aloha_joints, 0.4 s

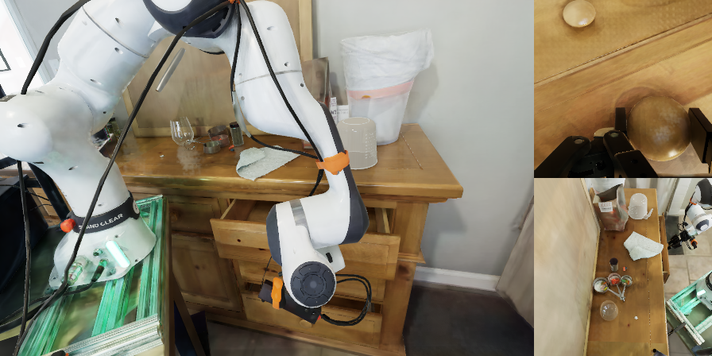R joints -14 51 -17 -123 79 113 -143, 412 -73 -187, 22 77 -59, -74 53 42, 47. Camera 218 -586 349, 24 86 -46, 94 -32 -11
[-0.245, 0.888, -0.303, -2.144, 1.384, 1.972, -2.495, 0.54]

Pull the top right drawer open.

[-0.327, 0.908, -0.369, -2.132, 1.289, 1.911, -2.540, 0.07]
